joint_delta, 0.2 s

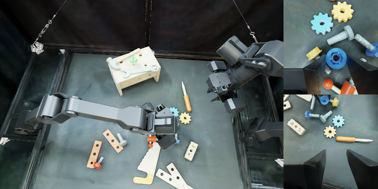R joints -27 71 71 -79 -16 -53, 109 -260 193, -9 33 -94, 97 25 -1, 33. L joints -18 135 114 -44 -17 -33, 29 -91 51, 28 -40 -87, -82 -57 0, 32. Camera -182 -18 793, 43 2 -90, 5 -100 0

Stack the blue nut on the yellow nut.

R500500500500500500501 L499356319537501502495
